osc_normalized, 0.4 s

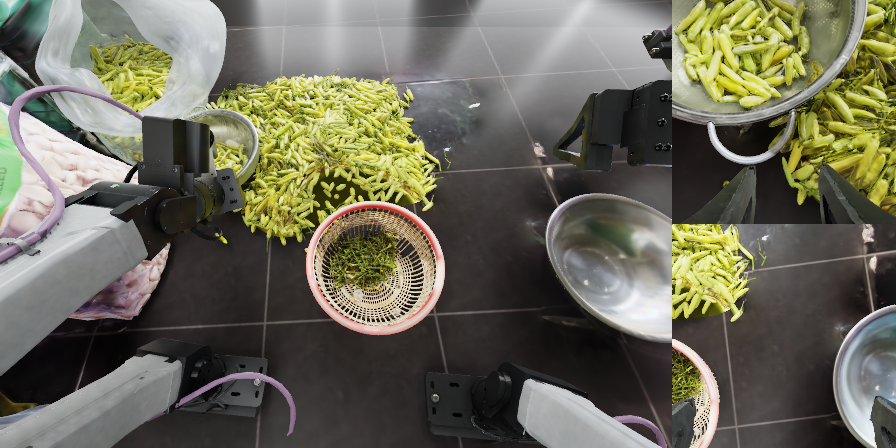R 272 -276 317, 48 1 -88, 0 -100 -1, 90. L 311 248 138, 61 21 -77, 32 -95 0, 31. Camera 48 -2 562, 43 6 -90, 7 -100 -4

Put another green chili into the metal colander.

[0.000, 0.000, 0.000, 0.000, 0.000, 0.000, -1.00, -0.223, -0.016, -0.243, 0.086, -0.122, 0.255, 0.29]
